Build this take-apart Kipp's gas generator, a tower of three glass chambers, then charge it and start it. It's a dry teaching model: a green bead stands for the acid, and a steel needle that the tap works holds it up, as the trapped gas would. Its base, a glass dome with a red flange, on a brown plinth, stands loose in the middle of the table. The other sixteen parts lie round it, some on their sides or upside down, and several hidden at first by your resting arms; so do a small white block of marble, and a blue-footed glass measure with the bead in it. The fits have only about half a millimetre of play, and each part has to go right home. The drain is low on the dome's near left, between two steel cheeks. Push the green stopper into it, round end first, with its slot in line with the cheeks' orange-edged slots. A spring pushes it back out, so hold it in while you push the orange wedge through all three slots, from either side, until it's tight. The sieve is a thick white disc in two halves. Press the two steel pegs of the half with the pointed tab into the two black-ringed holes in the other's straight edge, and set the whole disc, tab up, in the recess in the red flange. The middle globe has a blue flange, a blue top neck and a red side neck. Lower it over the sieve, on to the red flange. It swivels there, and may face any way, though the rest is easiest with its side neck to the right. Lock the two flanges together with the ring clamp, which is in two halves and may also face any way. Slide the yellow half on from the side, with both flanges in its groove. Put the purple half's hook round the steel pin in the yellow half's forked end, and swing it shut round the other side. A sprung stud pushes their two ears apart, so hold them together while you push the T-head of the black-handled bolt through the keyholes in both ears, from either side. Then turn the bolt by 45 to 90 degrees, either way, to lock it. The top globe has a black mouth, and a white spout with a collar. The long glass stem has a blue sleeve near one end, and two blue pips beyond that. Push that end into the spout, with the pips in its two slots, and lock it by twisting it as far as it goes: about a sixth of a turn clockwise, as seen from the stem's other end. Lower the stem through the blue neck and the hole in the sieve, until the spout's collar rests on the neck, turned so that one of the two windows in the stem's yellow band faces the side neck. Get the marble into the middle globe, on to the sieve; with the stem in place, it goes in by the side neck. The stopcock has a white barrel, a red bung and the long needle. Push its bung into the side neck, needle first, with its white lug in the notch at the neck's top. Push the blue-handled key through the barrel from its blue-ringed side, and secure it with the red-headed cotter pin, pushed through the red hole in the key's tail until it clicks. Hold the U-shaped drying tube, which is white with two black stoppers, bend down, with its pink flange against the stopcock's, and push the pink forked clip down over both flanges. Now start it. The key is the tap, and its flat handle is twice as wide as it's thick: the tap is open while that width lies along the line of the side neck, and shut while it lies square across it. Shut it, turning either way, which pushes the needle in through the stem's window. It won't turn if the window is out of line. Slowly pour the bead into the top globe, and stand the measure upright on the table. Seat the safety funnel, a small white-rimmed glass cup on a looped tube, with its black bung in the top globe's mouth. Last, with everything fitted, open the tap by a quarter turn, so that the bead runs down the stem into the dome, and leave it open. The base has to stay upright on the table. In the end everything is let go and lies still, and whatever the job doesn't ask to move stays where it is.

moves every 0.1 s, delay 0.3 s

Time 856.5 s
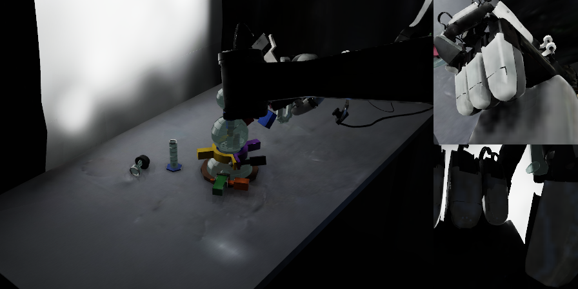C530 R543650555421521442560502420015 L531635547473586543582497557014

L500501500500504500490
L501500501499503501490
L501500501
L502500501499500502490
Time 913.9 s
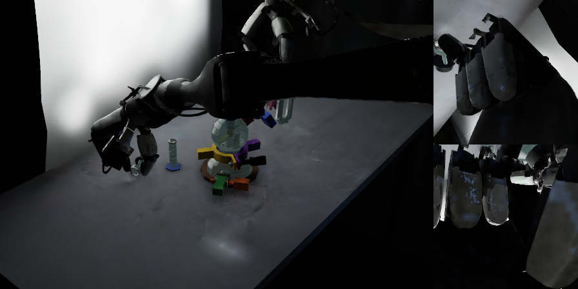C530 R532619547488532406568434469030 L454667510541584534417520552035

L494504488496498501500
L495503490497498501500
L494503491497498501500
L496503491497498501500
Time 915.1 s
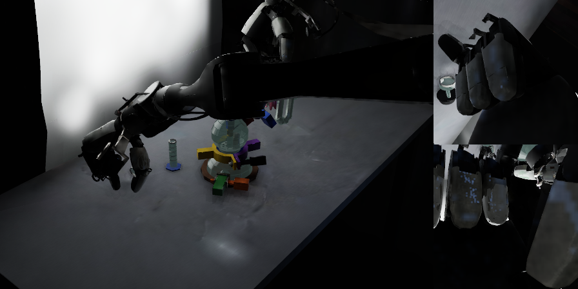C530 R532619547488532406568434469030 L450670500536590526413523544035

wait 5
L500500509501499501500
L500500518502498502500
L502502531502497503500
L503503540502497504500
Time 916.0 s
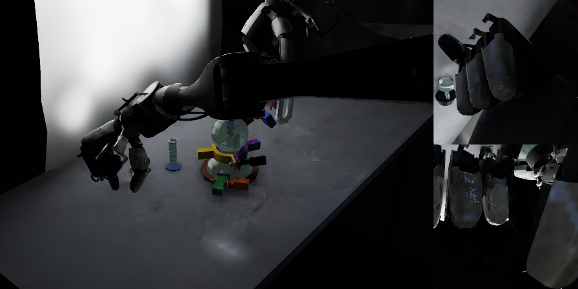C530 R532619547488532406568434469030 L449671500535590526412522543035

L505504540503498503500
L507506538503498503500
L505506533502497503500
L504505528501497502500
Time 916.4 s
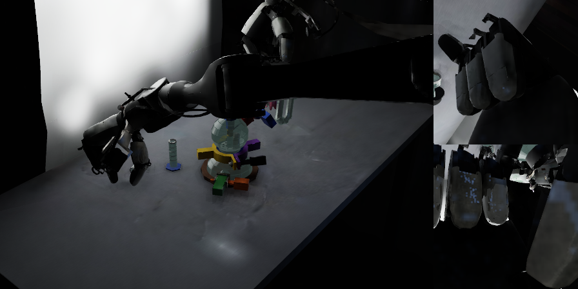C530 R532619547488532406568434469030 L449671512529591530409516539035

L503503519
L504505515501499501500
L503507512
L502507510
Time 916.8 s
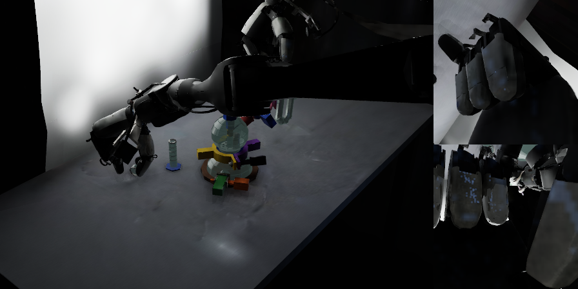C530 R532619547488532406568434469030 L450673522525591532408513536035

L502506510500500501500
L503505508
L504506506
L503507504
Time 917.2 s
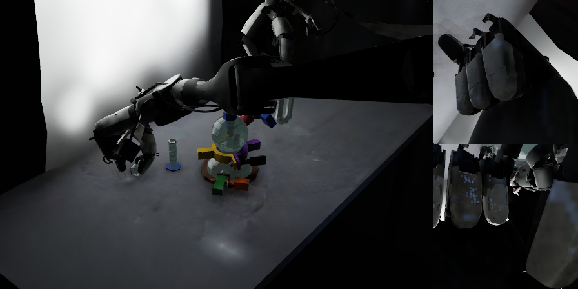C530 R532619547488532406568434469030 L450675525523592533407511535035

L502507504
L502507504
L502504503500500500462
L501502502500500500462
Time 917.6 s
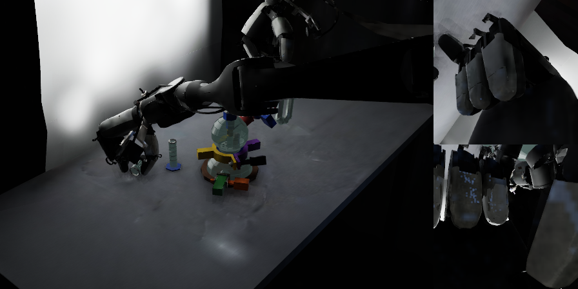C530 R532619547488532406568434469030 L451677526523592533407511535035

L501501501500500500478
L501500501501500500479
L501500501501500500479
L501500500500500500479
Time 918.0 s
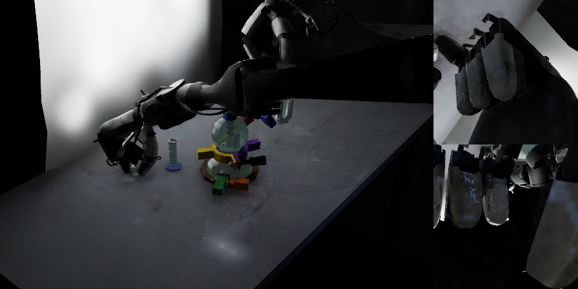C530 R532619547488532406568434469030 L451678527522592533407510535024

hold
hold
hold
hold
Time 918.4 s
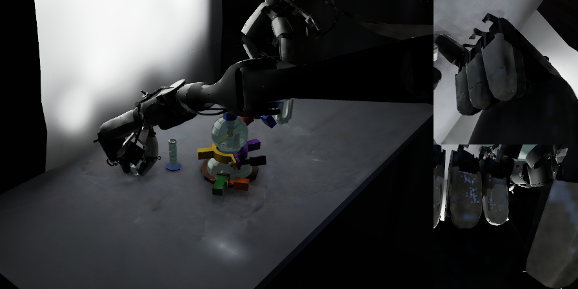C530 R532619547488532406568434469030 L451678527522592533407510535024

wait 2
R506504509499502499500 L499494500
R512508518499504497500 L498487500
R506512520503505497500 L495475502498503503490
R499515521508505498500 L491464505497506505490
R496512514507503498500 L491467506498505504490
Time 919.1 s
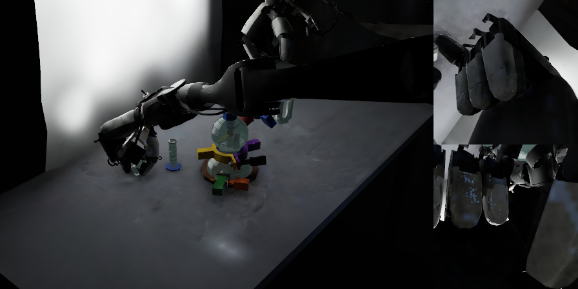C530 R533619549487531406568433469030 L452677527523591533407511535024

R490511507509500499500 L492467505497505505490
R484511506512499500500 L492464504495508506490
R485509504511498501500 L495470504496507505490
R481508505512498502500 L495467506496508506490
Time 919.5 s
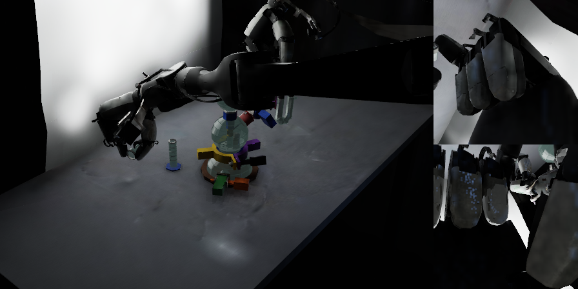C530 R533624556483541410563435458030 L449665529519595526410507542024

R476509510516498503500 L496465504493511508490
R472507515519497505500 L499465504493512509490
R471504517518497506500 L500465504493513509490
R474501522517497506500 L503470502493512509490
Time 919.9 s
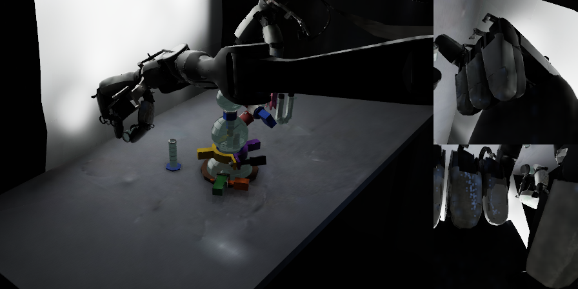C530 R525628561482557420565446447030 L447653530513598514416504553024

R476500527517498505500 L503472501493512510490
R485500518511499503500 L503482500496508506490
R488498519511498503500 L504484500497507506490
R488497526513497504500 L503481499494508508490
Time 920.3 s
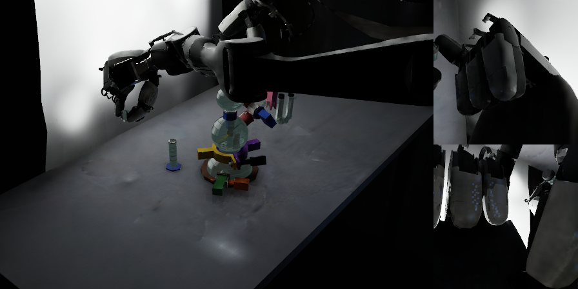C530 R515628570479573435571465438030 L448641531500600501426499568024

R490497524511498504500 L503484500495507506490
R493497526511499502500 L505484502496507507490
R494496532513498501500 L505482500495509509490
R495496530512498502500 L506485500496508507490
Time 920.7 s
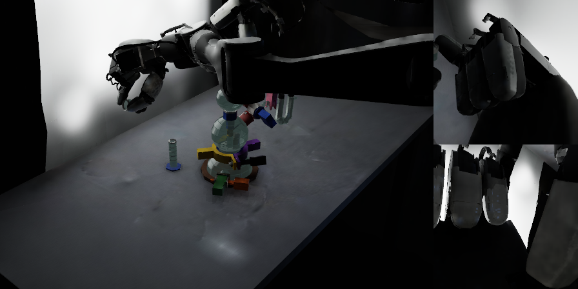C530 R510627579477582447574479436030 L450636532492600495434498575024

R497495529512498501500 L507484500496507507490
R500495533513497499500 L507482500495508509490
R501496529511498499500 L507485500496507508490
R502494528512498498500 L510484501495508509490
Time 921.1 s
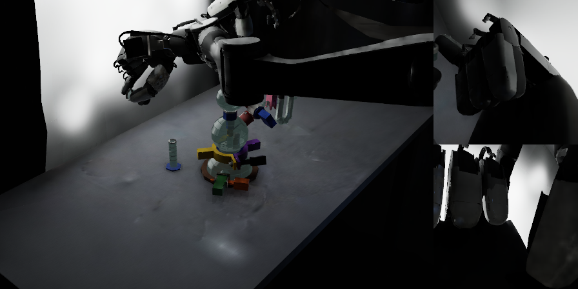C530 R509625590477589461576491436030 L452630532480597490443497582024

R504491532515496496500 L512481500494510511490
R502494521510498498500 L509487500497507507490
R502495517509498496500 L511488500497507507490
R504494520512495493500 L513484499494509512490
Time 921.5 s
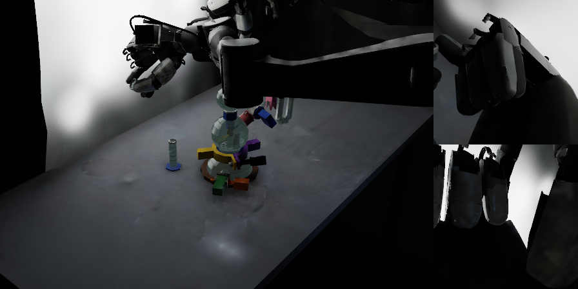C530 R510623603483596478579500439030 L455623532465592486454496589024

R504493518513494491500 L518481499494510514490
R504493515513494490500 L522482501495511513490
R501493507512494490500 L523484501495510512490
R498494501509494492500 L519486499496508511490
